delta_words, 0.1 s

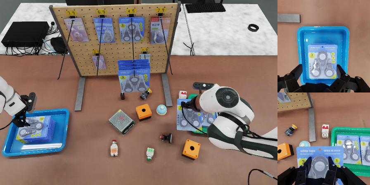R 265 804 442, -2 91 41, 100 4 -3, 47. L -546 824 389, 0 100 0, 8 0 -100, 89. Camera 1010, 0 84 55, 100 0 0

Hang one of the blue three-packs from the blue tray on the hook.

R left 55 up 63 near 36 tipaway 14 tipright 1 close 40 L right 0 tipaway 0 close 1
